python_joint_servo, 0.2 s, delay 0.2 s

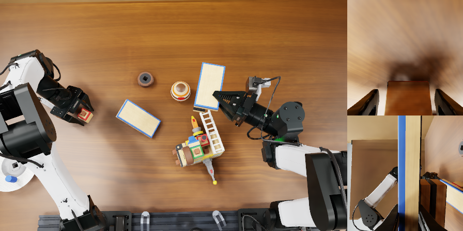R joints 3 93 20 72 -57 88, 318 -89 182, 50 87 -1, -1 -1 -100, 16. L joints 21 131 92 -75 18 -38, 324 307 16, -26 -44 -86, 87 -49 -1, 53. Camera 33 30 903, 31 0 -95, -2 -100 0
right.servo_j([0.045, 1.616, 0.346, 1.255, -0.990, 1.544])
right.gripper.move(0.016)
left.servo_j([0.365, 2.283, 1.603, -1.308, 0.322, -0.658])
left.gripper.move(0.053)

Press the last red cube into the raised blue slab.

right.gripper.move(0.005)
left.servo_j([0.365, 2.272, 1.602, -1.307, 0.317, -0.660])
left.gripper.move(0.021)
